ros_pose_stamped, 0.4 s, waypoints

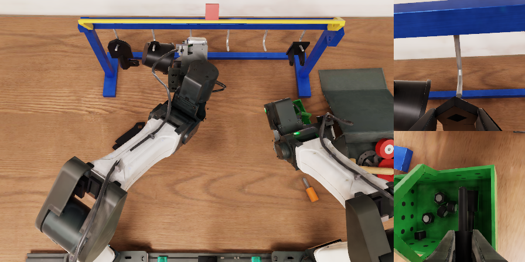R 329 -231 69, 43 -37 -83, -90 -28 -34, 15. L 473 46 210, 93 3 -38, 1 -100 -6, 31. Camera 42 35 898, 34 -1 -94, 0 -100 0
right_pose: {position: {x: 0.3291, y: -0.2313, z: 0.0691}, orientation: {x: 0.745, y: -0.598, z: 0.295, w: 0.010}}
right_gripper: {position: 0.0151}
left_pose: {position: {x: 0.4731, y: 0.0462, z: 0.2099}, orientation: {x: -0.829, y: 0.013, z: -0.558, w: 0.028}}
left_gripper: {position: 0.0312}

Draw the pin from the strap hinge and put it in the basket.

right_pose: {position: {x: 0.3341, y: -0.2368, z: 0.0700}, orientation: {x: 0.739, y: -0.602, z: 0.303, w: 0.016}}
right_gripper: {position: 0.0000}
left_pose: {position: {x: 0.4731, y: 0.0462, z: 0.2150}, orientation: {x: -0.826, y: 0.012, z: -0.562, w: 0.027}}
left_gripper: {position: 0.0000}
